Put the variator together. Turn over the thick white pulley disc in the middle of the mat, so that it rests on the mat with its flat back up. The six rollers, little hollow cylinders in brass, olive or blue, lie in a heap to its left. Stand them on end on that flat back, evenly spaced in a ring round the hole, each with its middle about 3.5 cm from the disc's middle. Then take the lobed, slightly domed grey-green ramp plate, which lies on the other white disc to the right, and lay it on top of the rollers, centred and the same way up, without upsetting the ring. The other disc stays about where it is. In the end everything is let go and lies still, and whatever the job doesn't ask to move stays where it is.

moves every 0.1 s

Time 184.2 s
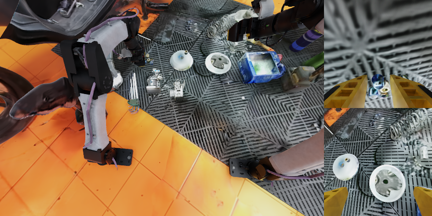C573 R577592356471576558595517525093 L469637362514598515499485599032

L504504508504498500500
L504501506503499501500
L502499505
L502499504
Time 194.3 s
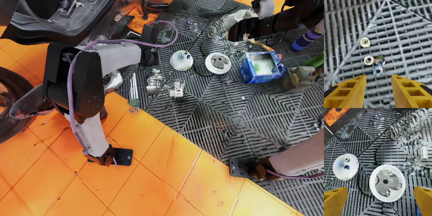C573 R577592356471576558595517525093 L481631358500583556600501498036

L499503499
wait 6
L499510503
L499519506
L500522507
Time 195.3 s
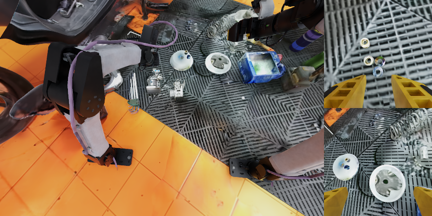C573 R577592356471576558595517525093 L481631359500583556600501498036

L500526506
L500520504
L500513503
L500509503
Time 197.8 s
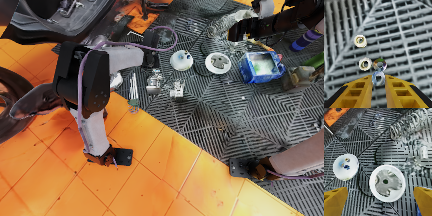C573 R577592356471576558595517525093 L481637360500584555600501498017

L506446501501501500500
L508435499501502500500
L527442501502513499500
L547454503504525499500
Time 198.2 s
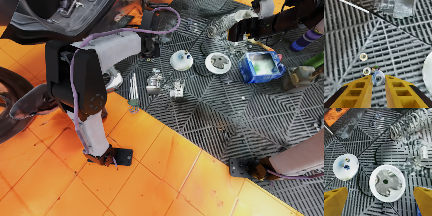C573 R577592356471576558595517525093 L485620365504581558600500493017

L565471502504535499500
L574484502503540500500
L574497505502539501500
L571509505501536502500
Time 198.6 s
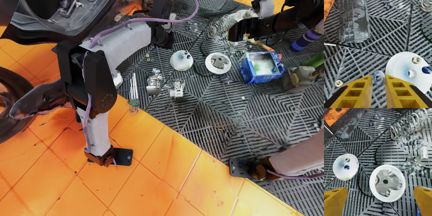C573 R577592356471576558595517525093 L507610370527576559591500459017

L554525500499526503500
L541533496497516502500
L524533493497509502500
L513528495498504501500
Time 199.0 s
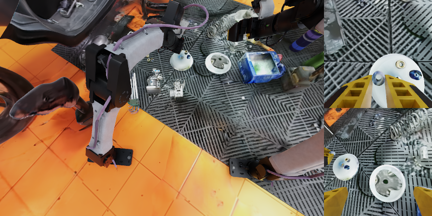C573 R577592356471576558595517525093 L518619370534578553583501445017

L507522497
L506521498
L505519497
L505516497
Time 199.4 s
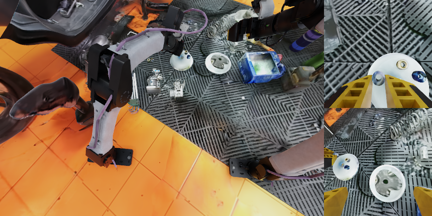C573 R577592356471576558595517525093 L519622370535577553583501445017

L505513497
L504513496
L504513495
L504514495
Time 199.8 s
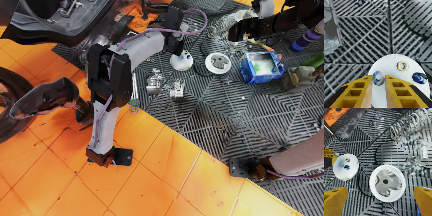C573 R577592356471576558595517525093 L519622370535577554583501445017

L504512495
L504508496
L502504497
hold
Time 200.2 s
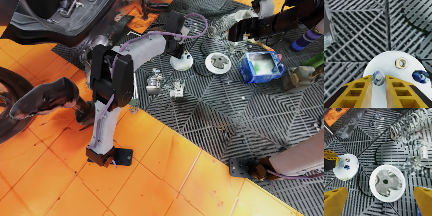C573 R577592356471576558595517525093 L520626369535578552583501444017

L500498501
L500497501
L499496501
L499497501
L500497501
L500497501
L500497501
L500497501
L500497501
L501500502
L503502503
L503502503
L503502503
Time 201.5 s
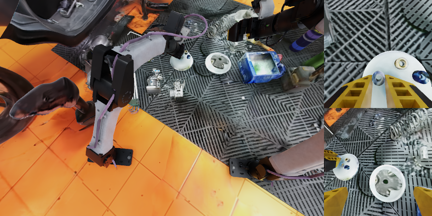C573 R577592356471576558595517525093 L520626369535578552582501443017

L502502502500500500514
L502502502500500500511
L502503501500500500507
L501503500
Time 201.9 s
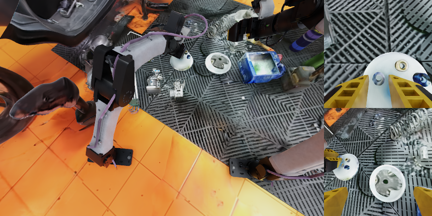C573 R577592356471576558595517525093 L520626370535578552582501443028

L501502499
hold
L498485495
L494470491
L488455486
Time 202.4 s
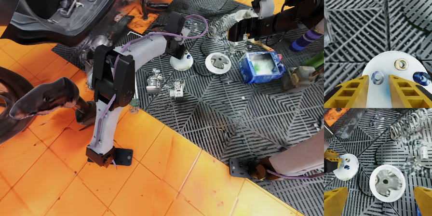C573 R577592356471576558595517525093 L520626369535579551582501443028

L482439482500502500500
L463446485500507500500
L444465487499512502500
L428492489496516504500
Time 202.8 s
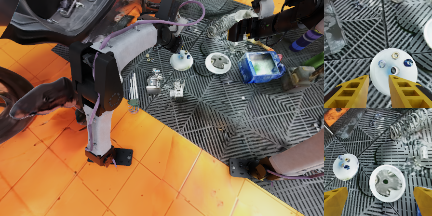C573 R577592356471576558595517525093 L512613366539578550578501438028

L421510490493518506500
L429517487494520505500
L440515483495521503500
L450520482497519502500
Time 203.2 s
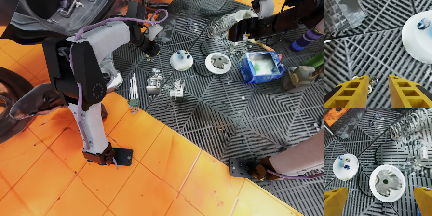C573 R577592356471576558595517525093 L486622367539583539570500429028

L458523483498516500500
L469523485499512499500
L477520489501508499500
L490510494502506498500
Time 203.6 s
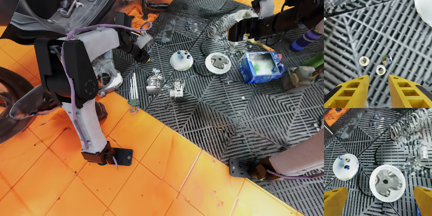C573 R577592356471576558595517525093 L475631365541584534564500423028

L498504495501505498500
L501499496501504498500
L500499494500502498500
L499500494
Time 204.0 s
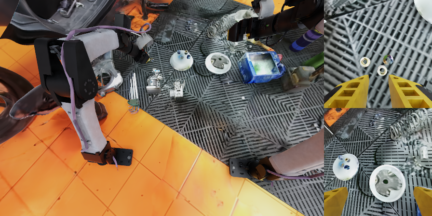C573 R577592356471576558595517525093 L475631365543583535562501421028

L499501493
L499499493
L500497495
L500496497
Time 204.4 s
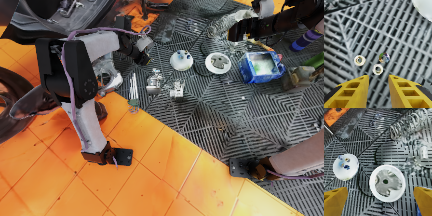C573 R577592356471576558595517525093 L475632363544583533561499421028

L499494499
L499493500
L499493500
L499494500
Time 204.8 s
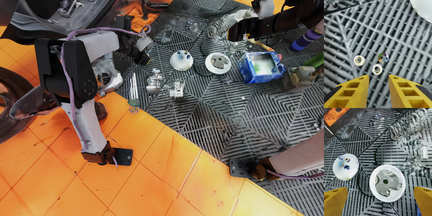C573 R577592356471576558595517525093 L475632363545583533561499421028

L499496500
hold
hold
L499502499
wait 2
L502511502
L504520505
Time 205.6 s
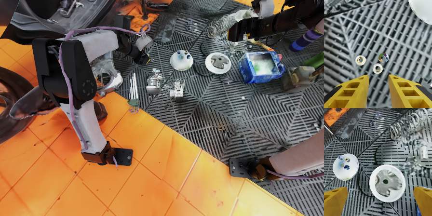C573 R577592356471576558595517525093 L475631363545583534561499421028

L505523505
L504526506
L503527504
L502525502
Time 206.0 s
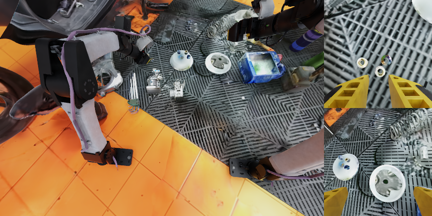C573 R577592356471576558595517525093 L475632365545582535561501421028

L502521501
L502519501
L502519501
L502519501
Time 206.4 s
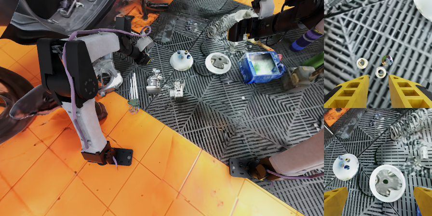C573 R577592356471576558595517525093 L475634365545582535561501421028

L502517500
L502511500
L502503501
L502498501
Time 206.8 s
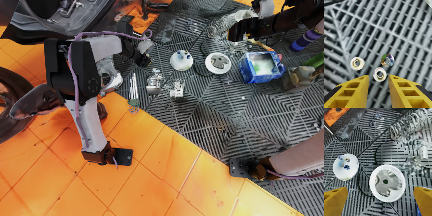C573 R577592356471576558595517525093 L476638365545583533561499421028

hold
hold
hold
L499499501
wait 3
